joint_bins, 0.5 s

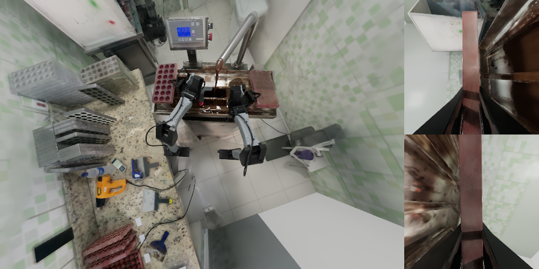R joints 13 87 66 -18 73 -62, 378 -308 283, 43 -88 -18, 23 -8 97, 24. L joints -23 106 88 -31 -76 40, 451 217 276, 52 83 -19, -7 -18 -98, 24. Camera 42 -7 957, 12 4 -99, 6 -100 -3

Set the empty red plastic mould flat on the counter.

128 127 128 133 129 127 0 128 126 124 136 128 134 0
